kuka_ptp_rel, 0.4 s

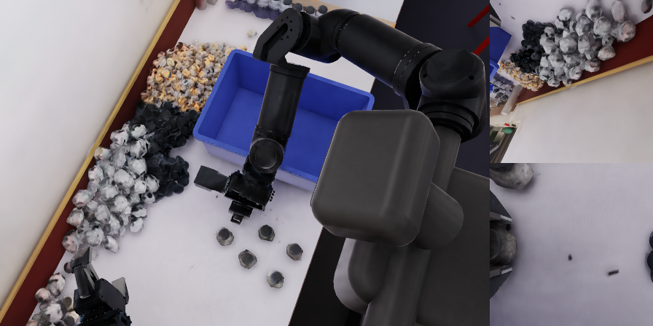R joints 116 -150 -59 -102 -136 -4 -57, 291 -76 24, 10 1 -99, -1 -100 -1, 45. L joints -28 70 -46 -107 168 18 23, 472 184 303, 50 -72 -48, 49 -23 84, 105. Camera 166 212 1195, 13 -33 -93, -93 -37 0

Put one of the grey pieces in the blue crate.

R: PTP_REL {A1 -3.77, A2 3.71, A3 -1.52, A4 -7.92, A5 -1.51, A6 -0.13, A7 -4.21}
R: GRIP(24.8)
